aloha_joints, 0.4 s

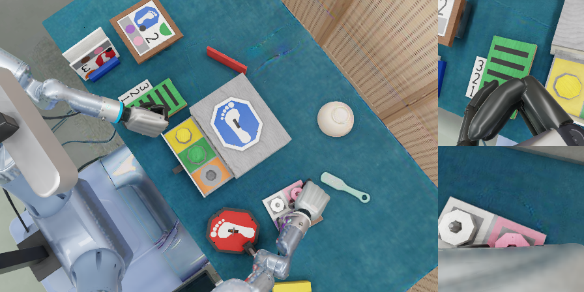R joints 55 -94 2 -38 -86 21 28, 532 -254 21, -13 45 -88, 96 26 -1, 50, tips -24 85 126, -41 124 148, -39 76 93, -50 75 74, -64 75 60. L joints -16 -73 -36 -125 19 19 171, 328 182 136, 35 38 -86, 28 -92 -29, 33, tips 12 93 123, 34 118 149, 30 71 85, 43 79 70, 57 75 56. Camera 304 -154 1217, 10 14 -99, 82 -58 0
[-0.274, -1.281, -0.620, -2.184, 0.325, 0.340, 2.976, 0.31, 0.012, 0.093, 0.123, 0.034, 0.118, 0.149, 0.030, 0.071, 0.085, 0.043, 0.079, 0.070, 0.057, 0.075, 0.056, 0.965, -1.637, 0.035, -0.666, -1.505, 0.363, 0.495, 0.48, -0.024, 0.085, 0.126, -0.041, 0.124, 0.148, -0.039, 0.076, 0.093, -0.050, 0.075, 0.074, -0.064, 0.075, 0.060]

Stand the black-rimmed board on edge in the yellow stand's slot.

[-0.274, -1.281, -0.620, -2.184, 0.325, 0.340, 2.976, 0.37, 0.012, 0.093, 0.123, 0.034, 0.117, 0.149, 0.030, 0.071, 0.085, 0.043, 0.079, 0.070, 0.057, 0.075, 0.056, 0.965, -1.581, 0.065, -0.747, -1.455, 0.342, 0.425, 0.53, -0.024, 0.085, 0.126, -0.041, 0.124, 0.148, -0.039, 0.076, 0.093, -0.050, 0.075, 0.074, -0.064, 0.075, 0.060]
